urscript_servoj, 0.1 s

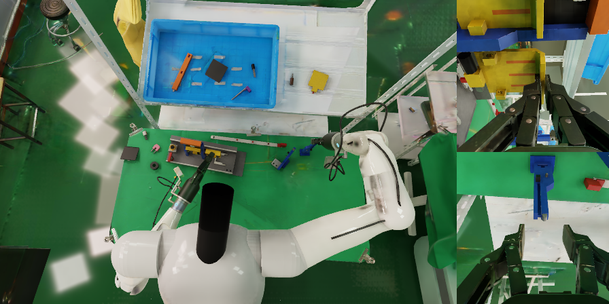R joints 135 -21 -100 77 -85 -73 -84, 451 -455 204, 35 1 -94, -3 100 0, 43. L joints -12 72 23 -71 3 44 -8, 405 24 147, 86 -51 1, -1 0 100, 5. Camera 40 -42 1347, 30 -1 -95, -1 -100 1
servoj([2.3566, -0.3732, -1.7482, 1.3398, -1.4878, -1.2687, -1.4740]) # right
rq_move(139) # right
servoj([-0.2068, 1.2525, 0.3972, -1.2475, 0.0567, 0.7595, -0.1397]) # left
rq_move(242) # left

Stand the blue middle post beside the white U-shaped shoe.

rq_move(138) # right
servoj([-0.2120, 1.2411, 0.4046, -1.2535, 0.0546, 0.7500, -0.1518]) # left
rq_move(255) # left
